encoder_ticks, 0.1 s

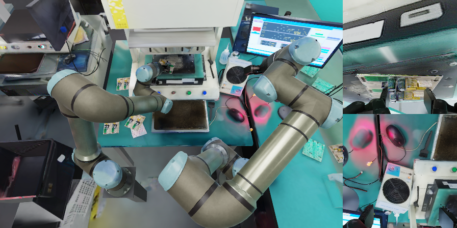R joints 45 -128 110 -95 -69 -41, 374 -362 444, 50 0 -86, -1 100 -1, 88. L joints 54 -71 118 -189 -76 -11, 655 68 203, 75 -25 -61, 31 95 0, 51. Camera -185 1 1090, 49 2 -87, -1 -100 -2
2556,593,3294,967,1258,1577,88,2660,1245,3394,-101,1180,1925,51

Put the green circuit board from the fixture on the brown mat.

2556,593,3294,967,1258,1577,88,2659,1238,3393,-94,1181,1925,15
